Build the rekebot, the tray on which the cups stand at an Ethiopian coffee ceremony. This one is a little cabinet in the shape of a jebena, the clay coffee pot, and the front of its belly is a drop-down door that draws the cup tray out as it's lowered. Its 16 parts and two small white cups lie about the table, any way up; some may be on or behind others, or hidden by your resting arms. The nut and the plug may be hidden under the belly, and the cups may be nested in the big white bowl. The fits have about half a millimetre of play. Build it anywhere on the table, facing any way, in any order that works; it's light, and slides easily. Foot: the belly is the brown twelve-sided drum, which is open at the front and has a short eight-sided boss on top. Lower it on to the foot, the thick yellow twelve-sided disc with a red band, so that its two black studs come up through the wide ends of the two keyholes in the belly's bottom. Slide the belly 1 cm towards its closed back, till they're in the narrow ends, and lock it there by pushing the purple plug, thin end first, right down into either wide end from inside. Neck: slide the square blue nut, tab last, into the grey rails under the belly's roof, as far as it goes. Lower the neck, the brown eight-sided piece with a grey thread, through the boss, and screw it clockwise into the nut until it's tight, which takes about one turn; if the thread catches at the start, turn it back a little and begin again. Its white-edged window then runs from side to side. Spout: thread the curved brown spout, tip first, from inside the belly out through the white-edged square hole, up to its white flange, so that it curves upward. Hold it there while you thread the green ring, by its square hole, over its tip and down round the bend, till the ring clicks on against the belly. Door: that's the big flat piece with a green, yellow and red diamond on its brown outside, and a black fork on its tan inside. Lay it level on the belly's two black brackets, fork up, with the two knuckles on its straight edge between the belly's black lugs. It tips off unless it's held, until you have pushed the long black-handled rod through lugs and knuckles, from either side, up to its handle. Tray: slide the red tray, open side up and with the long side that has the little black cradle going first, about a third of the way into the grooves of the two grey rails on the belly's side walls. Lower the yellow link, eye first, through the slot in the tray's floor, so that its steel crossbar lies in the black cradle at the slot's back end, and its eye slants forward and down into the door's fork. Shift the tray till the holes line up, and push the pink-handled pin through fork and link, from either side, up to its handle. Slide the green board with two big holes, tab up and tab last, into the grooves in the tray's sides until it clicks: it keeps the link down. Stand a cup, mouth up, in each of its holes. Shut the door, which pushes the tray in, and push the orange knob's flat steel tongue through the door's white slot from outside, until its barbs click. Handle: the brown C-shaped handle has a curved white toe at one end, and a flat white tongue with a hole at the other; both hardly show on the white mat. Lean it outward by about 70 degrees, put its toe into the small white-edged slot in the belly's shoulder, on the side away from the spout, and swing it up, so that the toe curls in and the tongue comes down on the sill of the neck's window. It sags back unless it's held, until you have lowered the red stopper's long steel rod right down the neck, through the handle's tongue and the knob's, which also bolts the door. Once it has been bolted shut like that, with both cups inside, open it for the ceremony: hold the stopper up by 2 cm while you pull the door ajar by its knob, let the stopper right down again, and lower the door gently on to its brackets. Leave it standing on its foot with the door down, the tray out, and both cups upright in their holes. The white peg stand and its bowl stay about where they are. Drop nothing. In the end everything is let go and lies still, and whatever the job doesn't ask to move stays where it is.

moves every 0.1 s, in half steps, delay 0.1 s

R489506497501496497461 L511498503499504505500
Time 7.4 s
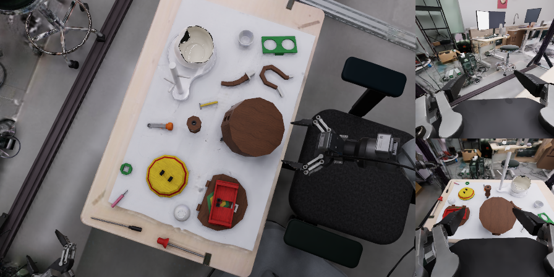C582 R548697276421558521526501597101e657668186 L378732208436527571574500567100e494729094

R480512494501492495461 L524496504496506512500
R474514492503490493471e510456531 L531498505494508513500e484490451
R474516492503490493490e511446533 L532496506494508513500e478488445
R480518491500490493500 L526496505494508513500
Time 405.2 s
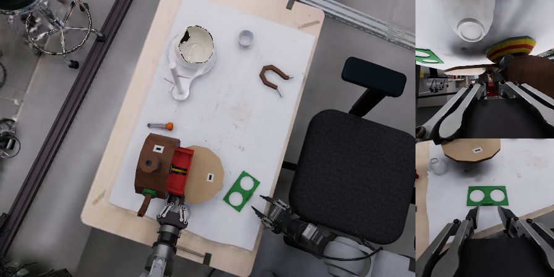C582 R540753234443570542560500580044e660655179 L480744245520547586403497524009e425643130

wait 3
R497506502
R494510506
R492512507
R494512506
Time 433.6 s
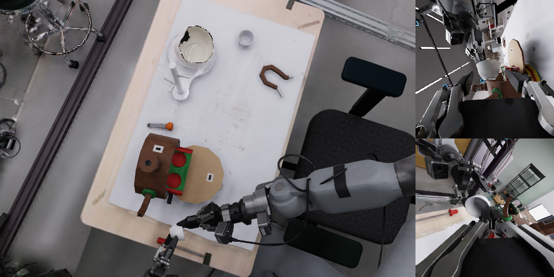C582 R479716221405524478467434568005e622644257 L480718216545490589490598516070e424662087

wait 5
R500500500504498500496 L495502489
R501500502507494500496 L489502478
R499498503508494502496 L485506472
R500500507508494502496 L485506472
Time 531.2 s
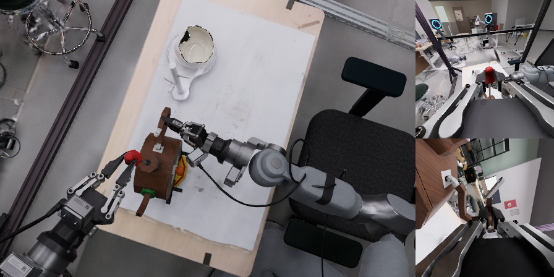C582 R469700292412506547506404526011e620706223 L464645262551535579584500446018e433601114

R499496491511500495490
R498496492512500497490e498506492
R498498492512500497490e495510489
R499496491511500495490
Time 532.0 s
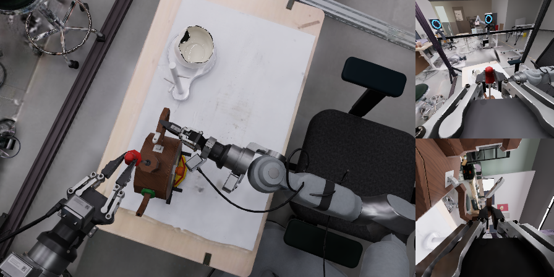C582 R469697289412502548502400508011e621706223 L464645262551535579584500446018e433601114

R500500500
hold
hold
R500498496506498499490
R498496492511498498490
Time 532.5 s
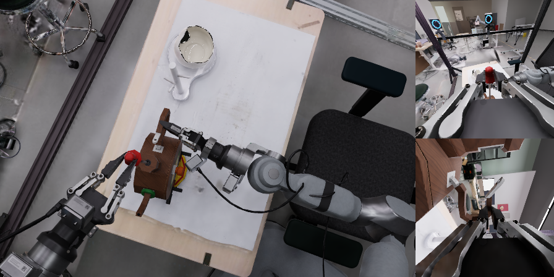C582 R469697289412502548501400507011e620707222 L464645262551535579584500446018e433601114

R499498491512500497490
R498500489511500495490
R498498489511500495490e495510489
R497496490512500497490e495514484
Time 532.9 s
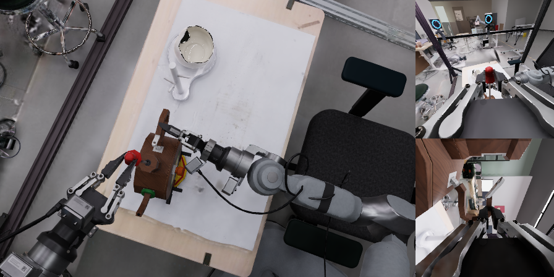C582 R468696288412500547499400498011e621706222 L464645262551535579584500446018e433601114

R497498490511500498490
R498498489512498497490
R498498489512500497490
R498500489511500495490e496512486
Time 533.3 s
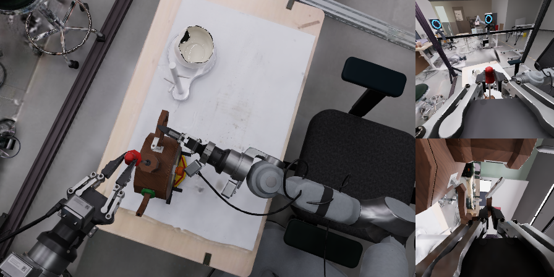C582 R468695286412497547497401489011e620707221 L464645262551535579584500446018e433601114

R497500488511500495490e494514483
R499498491511500498490
R498498489511500498490
R498500489512500497490
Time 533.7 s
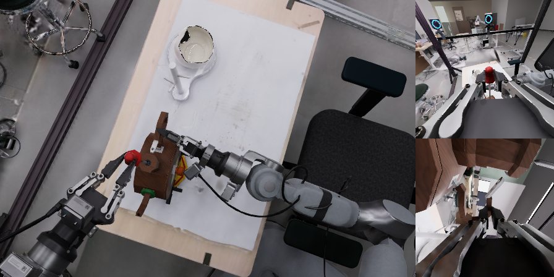C582 R468694284412495547495402480011e620709219 L464645262551535579584500446018e433601114

R498500492508500498490e494512483
R499500494506500499490e492516479
R500498493509500499490
R500498493506500499490
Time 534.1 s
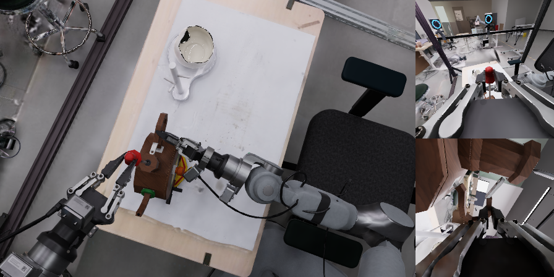C582 R467694283412494547493404474011e619711217 L464645262551535579584500446018e433601114

R498502492506500499490
R497500490510500497490e495512484
R498502492508498498490e492516479
R500498493506500499490
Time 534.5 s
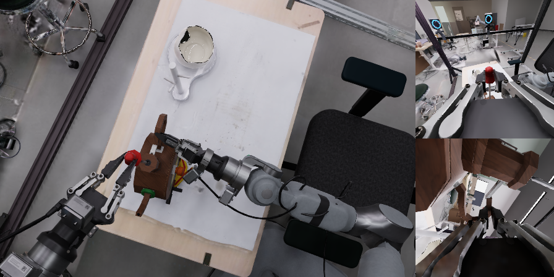C582 R467694281411492546491406468011e619711215 L464645262551535579584500446018e433601114

R501498495511500498490
R499500494506500499490
R499502494506500499490e493510485
R498500489510500497490e493512481
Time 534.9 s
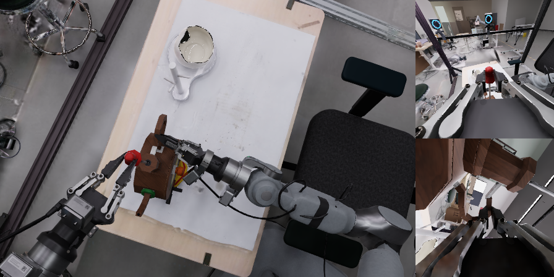C582 R467693280411491545490408462011e618712214 L464645262551535579584500446018e433601114

R499500494506500499490
hold
hold
hold
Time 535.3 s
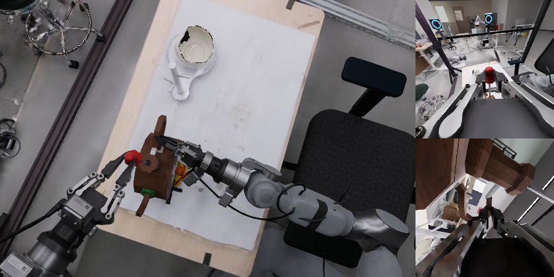C582 R466693279411490545489409459011e617714212 L464645262551535579584500446018e433601114

hold
R501502497503500501490 L502504499
R500502496505502501490 L503510501
R501502497 L501510502
R500502496502500499490e492512479 L500510500501502502490
R500502496503500498490e491514477 L502510499
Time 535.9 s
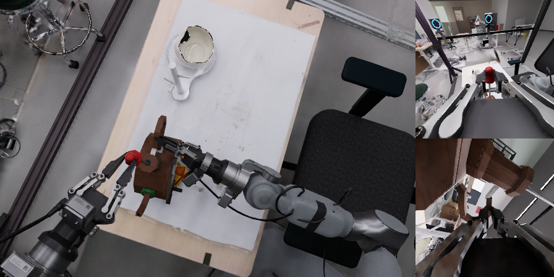C582 R466693279412488545489411456011e617714211 L464646262551535579584500445018e433601114

R502500499504502500490 L500512500
R501498497506500499490 L501510502
R500498496506500499490 L503506501
R500500496508500498490e493508485 L503504501
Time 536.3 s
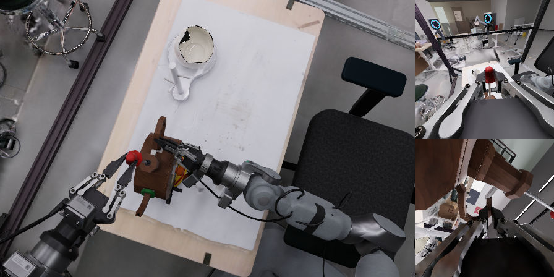C582 R466693278412488545488412453011e616716208 L464647262551535578584500445018e432602114

R499500494508500498490e490512480
R500500496506500499490
R500500496506500499490
R500500496506500499490
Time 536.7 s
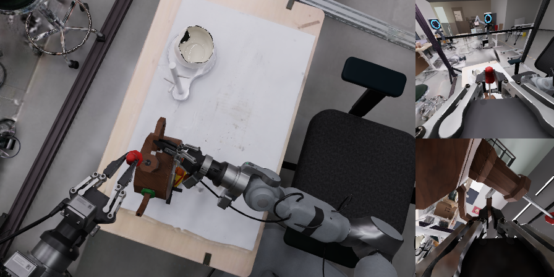C582 R466693277411486544487415448011e615717206 L464647262551535578584500445018e432602115

R500500496506500499490
R499500494508500498490e492510484
R499502494508500498490e490512480
R500502496506500499490
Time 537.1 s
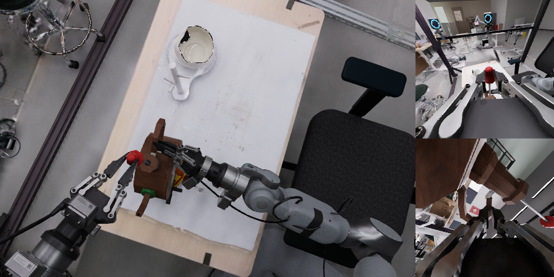C582 R466693276411485543486419444011e615718205 L465647262551535578584501445018e432602115

R501502497506500499490
hold
Re496504493
Re496504493
